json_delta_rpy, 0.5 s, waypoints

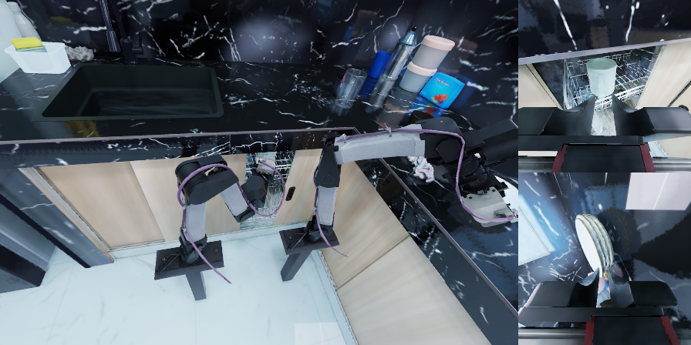R -117 -532 50, -29 -77 -57, 21 53 -82, 17. L 249 -79 -187, 91 -38 16, -39 -92 -1, 33. Camera -331 150 416, 65 -24 -72, -22 -97 11

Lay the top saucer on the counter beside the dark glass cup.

{"right": {"position": {"x": 0.5, "y": -2.7, "z": 0.9}, "rotation": {"roll": -0.6, "pitch": 0.3, "yaw": 0.0}, "grip": 0.21}, "left": {"position": {"x": 0.3, "y": 0.2, "z": 0.0}, "rotation": {"roll": 0.0, "pitch": 0.0, "yaw": 0.1}, "grip": 0.39}}
